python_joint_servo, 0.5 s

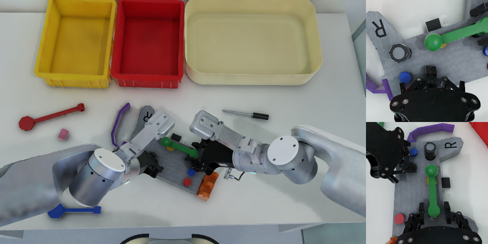R joints 75 56 -99 -110 65 28 11, 399 -48 60, 26 64 -72, 92 -38 -1, 33. L joints -63 44 84 -117 -104 46 47, 393 53 40, 40 -31 -86, -62 -78 0, 0. Camera 162 5 857, 37 -3 -93, 2 -100 3
right.servo_j([1.305, 0.971, -1.720, -1.914, 1.132, 0.487, 0.186])
right.gripper.move(0.033)
left.servo_j([-1.099, 0.773, 1.464, -2.049, -1.808, 0.805, 0.826])
left.gripper.move(0.000)

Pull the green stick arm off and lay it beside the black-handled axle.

right.servo_j([1.301, 0.964, -1.722, -1.909, 1.133, 0.484, 0.178])
right.gripper.move(0.000)
left.servo_j([-1.098, 0.771, 1.466, -2.048, -1.811, 0.808, 0.827])
